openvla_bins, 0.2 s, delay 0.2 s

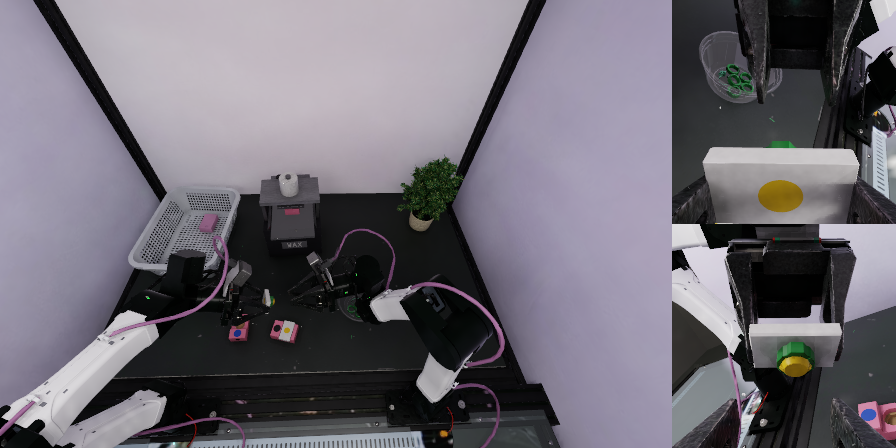R -101 176 689, -96 17 -24, -28 -35 89, 39. L -172 185 677, 91 17 39, 32 34 -89, 53. Camera 847, 2 -65 -76

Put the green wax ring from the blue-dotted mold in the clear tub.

118 129 125 128 128 128 106 128 128 128 128 127 127 117
